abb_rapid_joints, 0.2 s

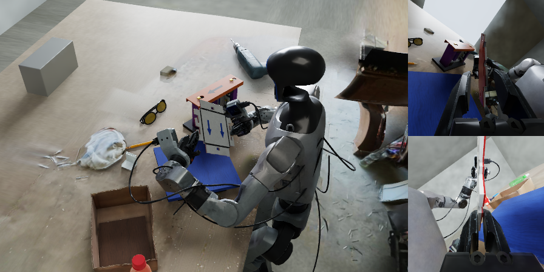R joints -1 -28 3 -3 56 25 77, 200 -69 133, 17 93 32, 81 5 -58, 5. L joints -37 56 2 0 -68 62 -69, 265 89 225, 5 -100 1, -81 -4 58, 30. Camera -112 938 1047, 28 -70 -66, -93 -38 0
T_ROB_R: MoveAbsJ [-0.8,-27.6,2.8,-2.9,56.3,25.1,77.4], vmax, fine, tool0;
T_ROB_R: g_MoveTo 5.0;
T_ROB_L: MoveAbsJ [-36.5,55.5,2.2,0.2,-68.1,62.4,-68.7], vmax, fine, tool0;
T_ROB_L: g_MoveTo 29.6;

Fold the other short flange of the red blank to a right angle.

T_ROB_R: MoveAbsJ [-1.0,-27.4,2.7,-2.7,56.1,24.8,77.0], vmax, fine, tool0;
T_ROB_R: g_MoveTo 0.0;
T_ROB_L: MoveAbsJ [-36.6,55.6,2.3,0.1,-68.9,62.7,-68.7], vmax, fine, tool0;
T_ROB_L: g_MoveTo 30.2;
